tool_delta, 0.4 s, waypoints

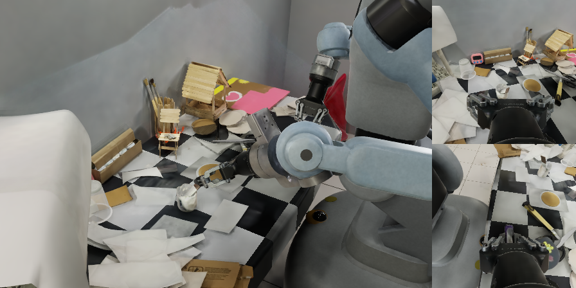R 238 659 1064, -31 83 -45, -90 -11 43, 24. L -7 577 805, -53 59 60, 74 -2 67, 104. Camera 713, 0 53 85, 100 0 0

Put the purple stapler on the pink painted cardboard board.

R501508465499500499476
